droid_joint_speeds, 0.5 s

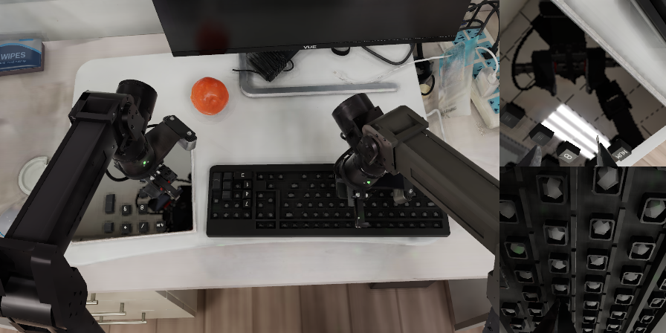R joints 28 106 82 -57 -11 120, 317 -91 25, 0 24 -97, -100 2 0, 0. L joints -9 102 87 -74 0 32, 329 246 60, -4 -2 -100, -66 -75 4, 39. Camera 5 7 867, 40 7 -91, 0 -100 -8

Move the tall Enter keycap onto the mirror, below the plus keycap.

[0.00, 0.00, 0.00, 0.00, 0.00, 0.00, 1.00, -0.34, 0.27, 0.37, -0.13, -0.01, 0.39, 0.49]
